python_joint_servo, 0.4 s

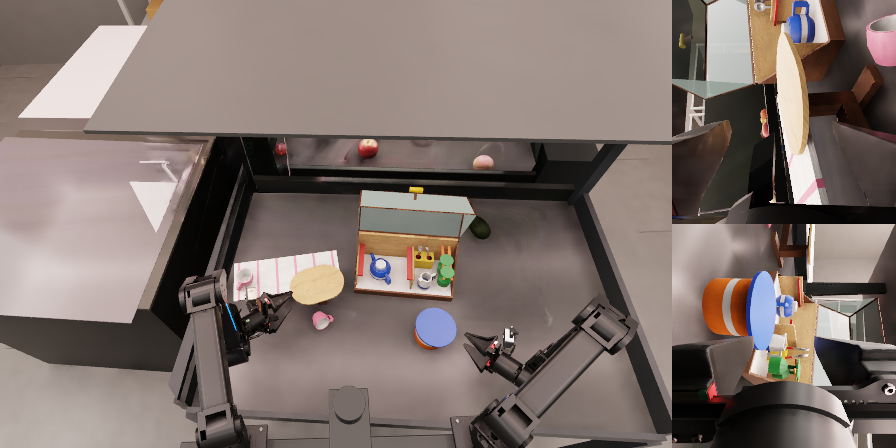R joints -54 171 67 -25 -76 -39, 257 -324 131, 69 69 -21, 15 15 98, 63. L joints 13 170 57 90 65 -67, 385 181 150, 59 -79 -18, -11 14 -98, 83. Camera -84 30 1219, 57 0 -82, -3 -100 -2
right.servo_j([-0.948, 2.984, 1.173, -0.431, -1.322, -0.682])
right.gripper.move(0.063)
left.servo_j([0.229, 2.973, 0.997, 1.574, 1.136, -1.171])
left.gripper.move(0.083)

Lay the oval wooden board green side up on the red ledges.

right.gripper.move(0.064)
left.servo_j([0.159, 2.935, 0.946, 1.590, 1.005, -1.204])
left.gripper.move(0.084)
